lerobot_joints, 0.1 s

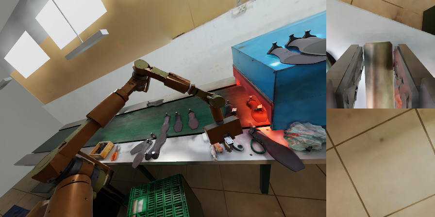R joints 116 -89 -69 -79 11 51 -7, 524 -415 -345, 34 2 -94, 1 -100 -1, 84. L joints 138 -65 -134 -82 -129 43 85, 694 177 59, -18 -18 -97, -72 70 1, 17. Base. Head 45 40. Camera 327 24 617, 52 71 -47, 59 -70 -40
{"right_j1.pos": 116.3, "right_j2.pos": -89.2, "right_j3.pos": -69.5, "right_j4.pos": -79.1, "right_j5.pos": 10.8, "right_j6.pos": 51.3, "right_j7.pos": -6.9, "right_grip.pos": 100, "left_j1.pos": 137.5, "left_j2.pos": -64.9, "left_j3.pos": -133.5, "left_j4.pos": -82.2, "left_j5.pos": -128.8, "left_j6.pos": 42.7, "left_j7.pos": 84.7, "left_grip.pos": 20, "forward.pos": 0.0, "left.pos": 0.0, "turn_left.pos": 0.0, "pan.pos": 45.1, "tilt.pos": 39.9}

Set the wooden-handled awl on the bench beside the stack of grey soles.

{"right_j1.pos": 116.3, "right_j2.pos": -89.2, "right_j3.pos": -69.5, "right_j4.pos": -79.1, "right_j5.pos": 10.8, "right_j6.pos": 51.3, "right_j7.pos": -6.9, "right_grip.pos": 100, "left_j1.pos": 136.4, "left_j2.pos": -64.7, "left_j3.pos": -133.8, "left_j4.pos": -82.6, "left_j5.pos": -129.1, "left_j6.pos": 43.6, "left_j7.pos": 84.6, "left_grip.pos": 0, "forward.pos": 0.0, "left.pos": 0.0, "turn_left.pos": 0.0, "pan.pos": 45.0, "tilt.pos": 39.9}
